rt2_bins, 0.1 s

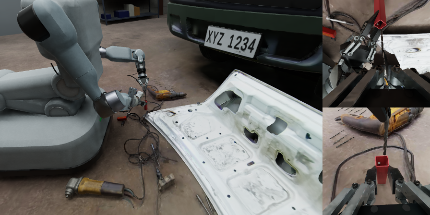R 272 296 61, 43 69 -58, 85 -53 0, 19. L 275 302 148, 14 -66 -74, 98 20 0, 4. Camera 338 -831 829, 4 81 -58, 100 -5 0

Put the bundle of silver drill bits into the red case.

0 128 128 128 128 128 128 255 127 128 126 128 128 128 255
